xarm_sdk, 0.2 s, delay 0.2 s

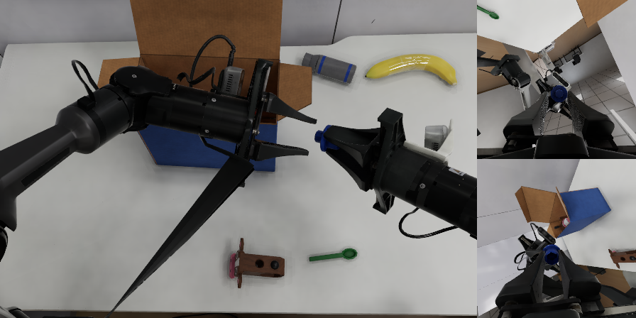R 243 -118 313, 59 74 -31, -33 -13 -93, 23. L 257 -72 307, -12 -96 -26, 84 -24 48, 35. Camera -11 -21 851, 40 5 -92, 1 -100 -5
right.set_servo_cartesian([242.8, -117.5, 312.9, -108.6, 9.8, -41.6])
right.set_gripper_position(194)
left.set_servo_cartesian([256.8, -72.4, 307.3, 118.1, 56.9, 16.9])
left.set_gripper_position(301)

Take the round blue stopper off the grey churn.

right.set_servo_cartesian([243.8, -117.3, 314.9, -108.7, 9.8, -41.6])
right.set_gripper_position(148)
left.set_servo_cartesian([258.3, -86.1, 303.7, 116.9, 56.1, 15.5])
left.set_gripper_position(307)
